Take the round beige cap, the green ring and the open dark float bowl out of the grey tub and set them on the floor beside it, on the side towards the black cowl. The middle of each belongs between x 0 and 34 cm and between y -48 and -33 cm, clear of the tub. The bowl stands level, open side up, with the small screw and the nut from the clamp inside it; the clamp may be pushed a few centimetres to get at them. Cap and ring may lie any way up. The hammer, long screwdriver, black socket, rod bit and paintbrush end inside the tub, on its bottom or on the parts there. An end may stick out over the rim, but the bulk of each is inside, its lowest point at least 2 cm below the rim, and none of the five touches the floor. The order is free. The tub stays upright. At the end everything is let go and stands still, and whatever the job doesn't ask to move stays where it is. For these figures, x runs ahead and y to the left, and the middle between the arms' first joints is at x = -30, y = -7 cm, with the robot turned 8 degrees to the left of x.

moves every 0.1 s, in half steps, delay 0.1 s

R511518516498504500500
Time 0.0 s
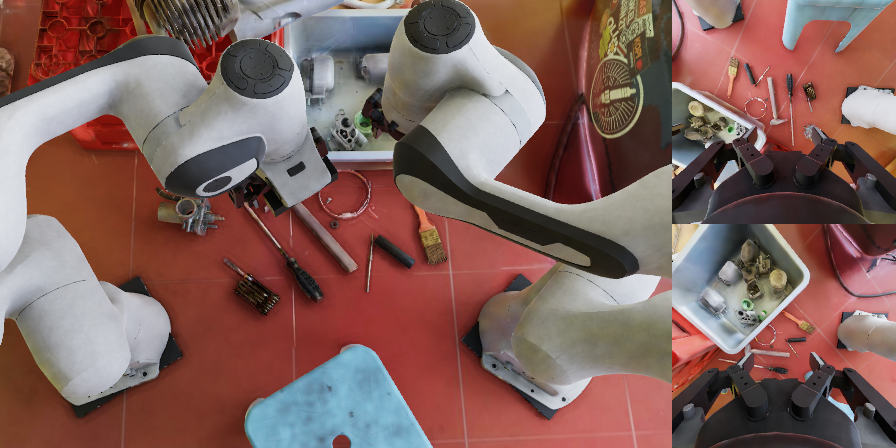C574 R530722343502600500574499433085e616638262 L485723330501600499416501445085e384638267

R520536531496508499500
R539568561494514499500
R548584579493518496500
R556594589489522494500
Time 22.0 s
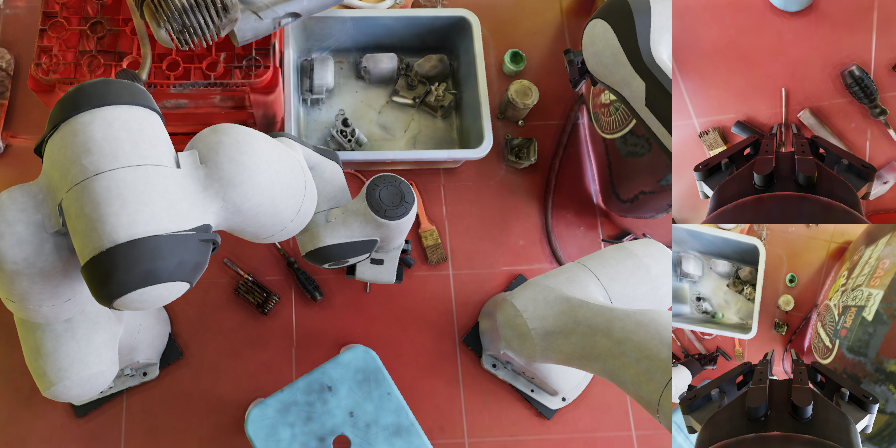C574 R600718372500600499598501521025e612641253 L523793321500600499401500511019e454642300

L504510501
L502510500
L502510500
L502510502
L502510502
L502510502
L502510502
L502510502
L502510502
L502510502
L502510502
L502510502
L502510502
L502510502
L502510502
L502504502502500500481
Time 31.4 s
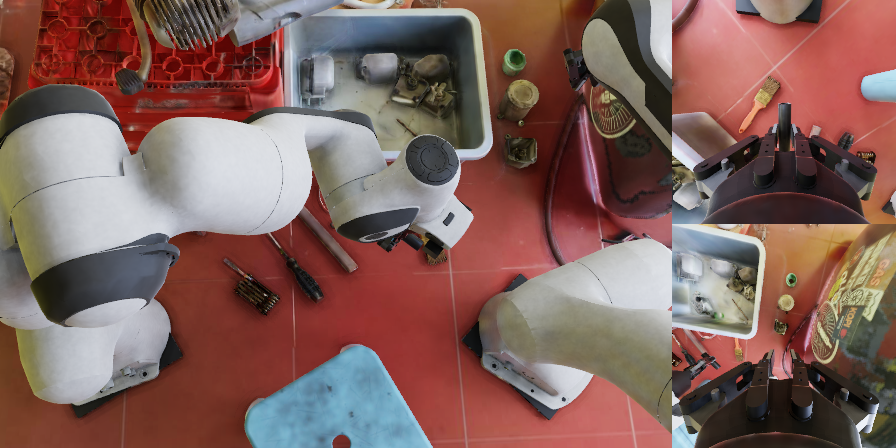C574 R600718372500600499598501521025e612641253 L534768329500600500439500421019e446637296

L503418609500502500490
L503438619500504500490
L505450627
L509488638498504502490
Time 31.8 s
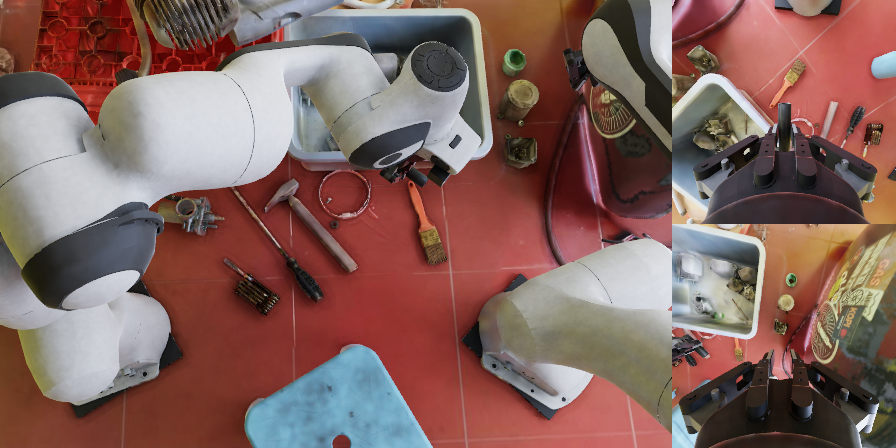C574 R600718372500600499598501521025e612641253 L535752353500600501438501422019e443637300

L512518643498506502490
L511576610498508500490
L511610578498508500490
L511634525
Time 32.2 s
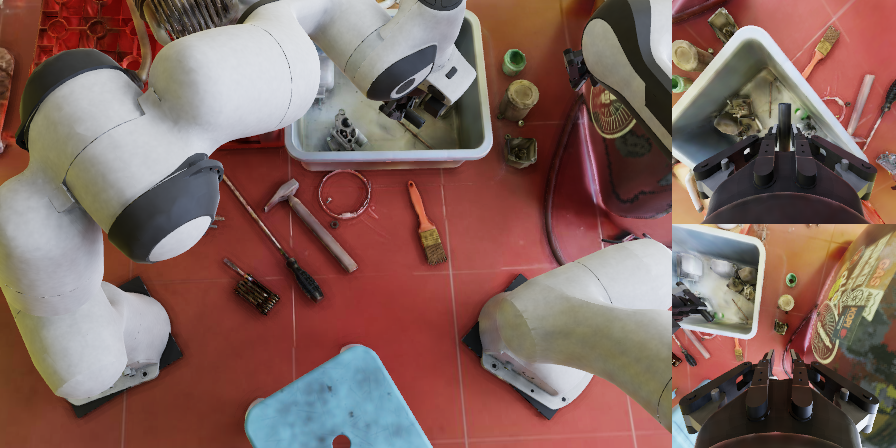C574 R600718372500600499598501521025e612641253 L535761379499600500435499424019e453645311

L511632504500504498490
L507600493
L503574495
L502542500
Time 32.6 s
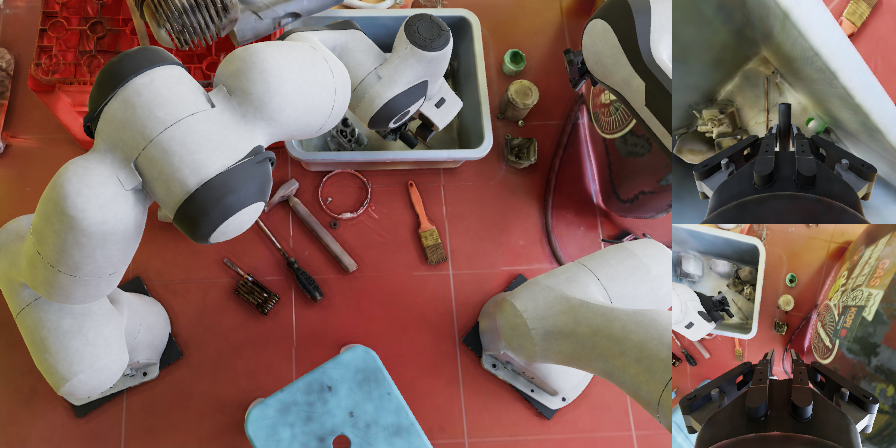C574 R600718372500600499598501521025e612641253 L537786381499600500433499426019e464655318

L504528501
L504512501500500498514
L502502502500500498514
L502496502500500498514
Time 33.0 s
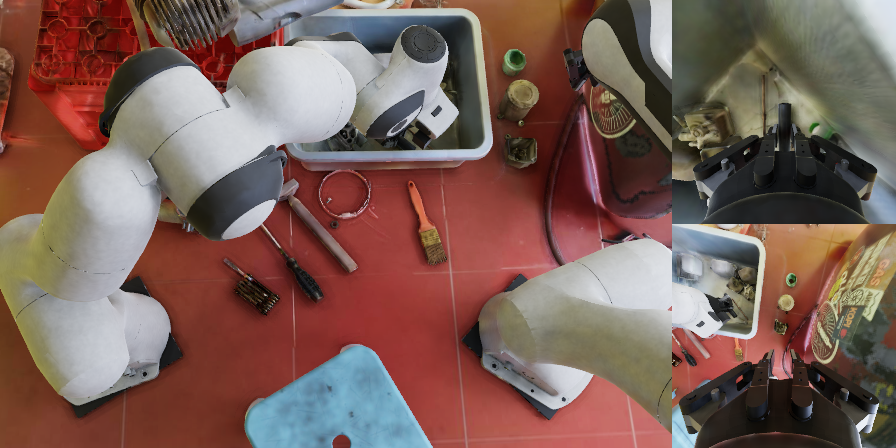C574 R600718372500600499598501521025e612641253 L537792381500600500433500426023e466658320

L500496500500500500507
hold
hold
hold
hold
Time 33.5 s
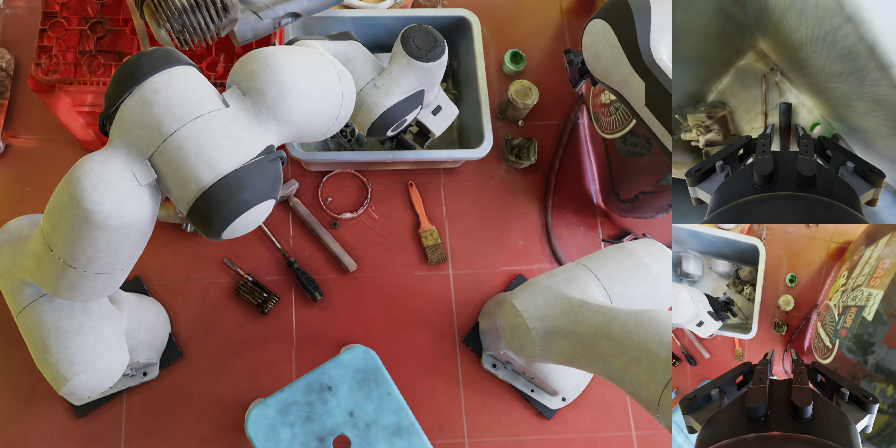C574 R600718372500600499598501521025e612641253 L537792381500600500433500426033e466658319

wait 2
L504474501
L506448501
L496400501500502500500
L481376502
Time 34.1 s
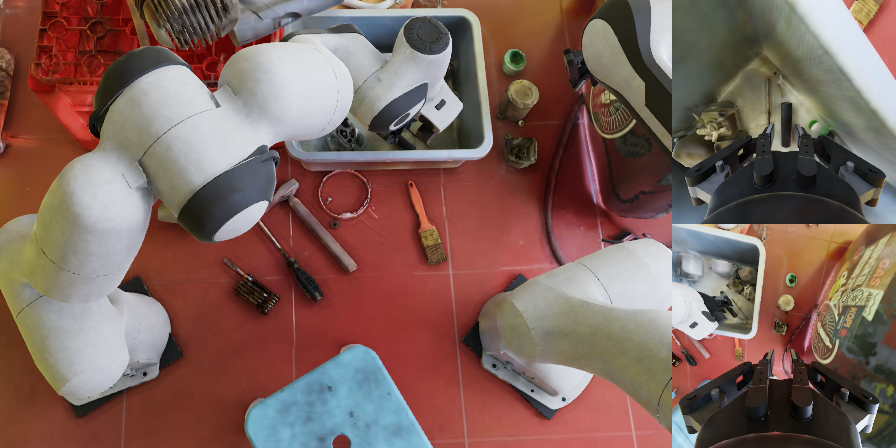C574 R600718372500600499598501521025e612641253 L538787381500600500433500426033e464656318

L453368478502506502500
L434374454501508504500
L420406413504508503500
L417428396504508503500
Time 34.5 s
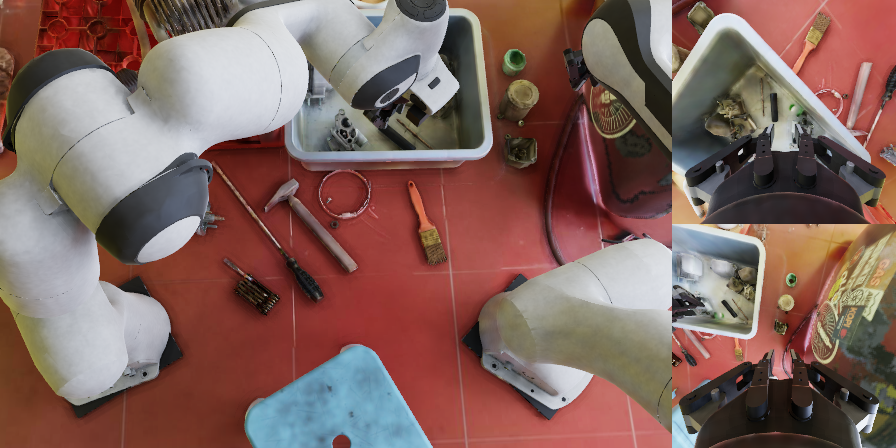C574 R600718372500600499598501521025e612641253 L528758375499600501429500429033e447641308

L417478373504508503500
L422506368505508503500
L423556385505506503500
L423584403506504501500
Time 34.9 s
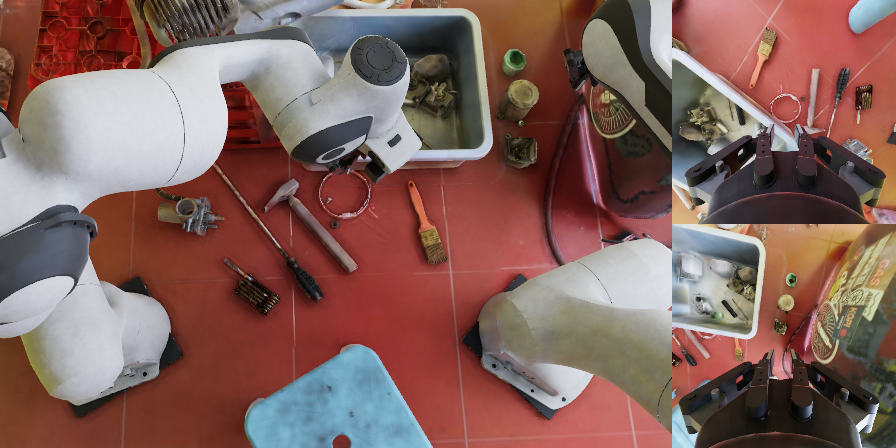C574 R600718372500600499598501521025e612641253 L513752352496600503426499433033e428632295

L429608455
L437608487
L455580509
L471552511502502500500
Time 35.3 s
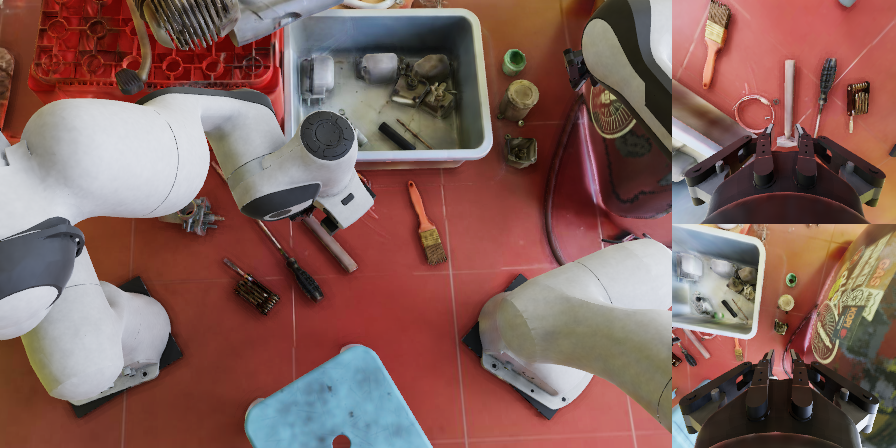C574 R600718372500600499598501521025e612641253 L498772339495600505425500434033e425631293

L493516503
L499504504
L504500503
hold
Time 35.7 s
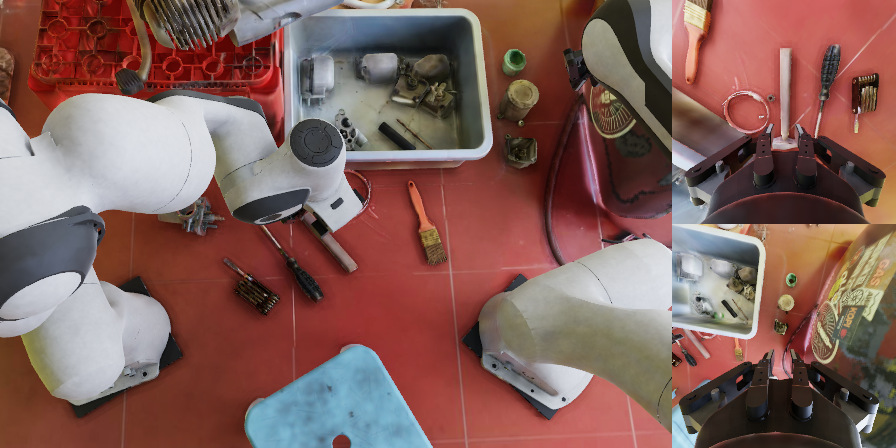C574 R600718372500600499598501521025e612641253 L494778340495600505424500435033e429632296

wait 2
L497522504
L495544503502498500500
L493564505
L495566503
L497548505
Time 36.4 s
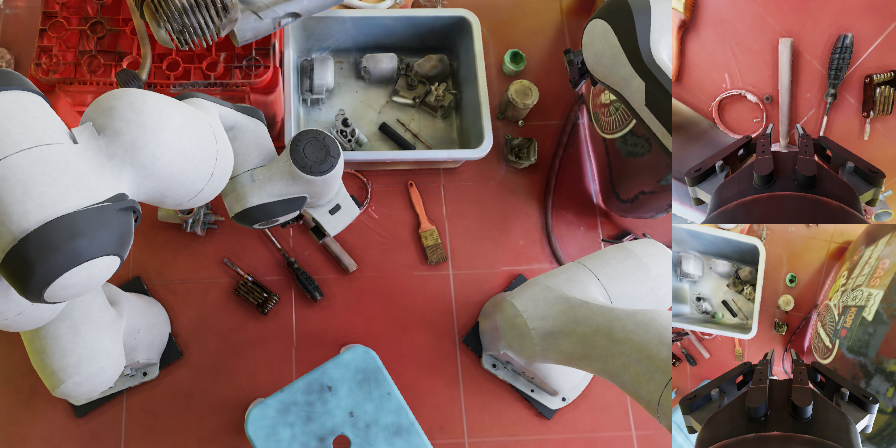C574 R600718372500600499598501521025e612641253 L493787340495600506425500434033e437634300

L501534506
L504512503500500500466
L502502500500500500466
L500498500500500500470
